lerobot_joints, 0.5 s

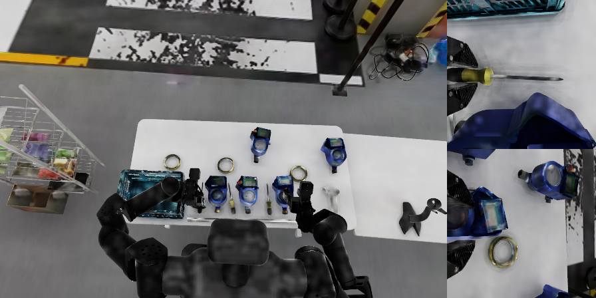R joints 25 -36 -13 -139 -72 59 -44, 361 -296 180, 64 -2 -77, -4 -100 0, 43. L joints -44 47 -73 -96 129 40 60, 311 146 41, -5 -14 -99, -3 -99 14, 20. Camera 18 45 1450, 40 -1 -92, 3 -100 2
{"right_j1.pos": 25.0, "right_j2.pos": -35.6, "right_j3.pos": -13.2, "right_j4.pos": -139.2, "right_j5.pos": -72.4, "right_j6.pos": 59.4, "right_j7.pos": -43.6, "right_grip.pos": 44, "left_j1.pos": -44.0, "left_j2.pos": 47.1, "left_j3.pos": -73.3, "left_j4.pos": -96.3, "left_j5.pos": 129.4, "left_j6.pos": 40.1, "left_j7.pos": 60.0, "left_grip.pos": 21}

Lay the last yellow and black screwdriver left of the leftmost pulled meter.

{"right_j1.pos": 25.0, "right_j2.pos": -35.6, "right_j3.pos": -13.2, "right_j4.pos": -139.2, "right_j5.pos": -72.4, "right_j6.pos": 59.4, "right_j7.pos": -43.6, "right_grip.pos": 45, "left_j1.pos": -43.8, "left_j2.pos": 45.1, "left_j3.pos": -74.3, "left_j4.pos": -92.1, "left_j5.pos": 126.3, "left_j6.pos": 41.0, "left_j7.pos": 56.6, "left_grip.pos": 0}
